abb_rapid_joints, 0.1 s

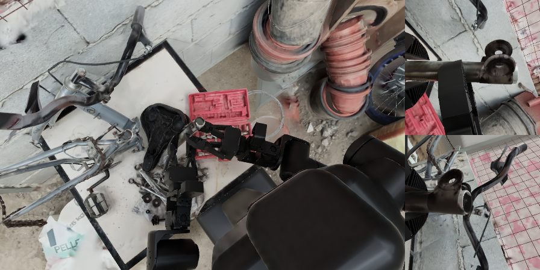R joints 30 -18 27 -141 -16 9 4, 341 19 275, 79 60 9, 60 -74 -30, 27. L joints 26 42 -20 -152 -3 28 -4, 347 45 226, 76 -61 -22, -64 -65 -40, 30. Camera 219 67 965, 13 -10 -99, -60 -80 0
T_ROB_R: MoveAbsJ [30.0,-17.7,27.3,-141.5,-15.7,9.3,3.9], vmax, fine, tool0;
T_ROB_R: g_MoveTo 27.2;
T_ROB_L: MoveAbsJ [26.3,42.5,-19.6,-151.9,-3.2,27.8,-3.6], vmax, fine, tool0;
T_ROB_L: g_MoveTo 29.9;

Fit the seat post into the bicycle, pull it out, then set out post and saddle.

T_ROB_R: MoveAbsJ [30.1,-17.6,27.4,-141.5,-15.5,9.2,3.7], vmax, fine, tool0;
T_ROB_R: g_MoveTo 0.0;
T_ROB_L: MoveAbsJ [27.1,42.7,-19.1,-152.0,-3.2,27.2,-3.5], vmax, fine, tool0;
T_ROB_L: g_MoveTo 71.2;
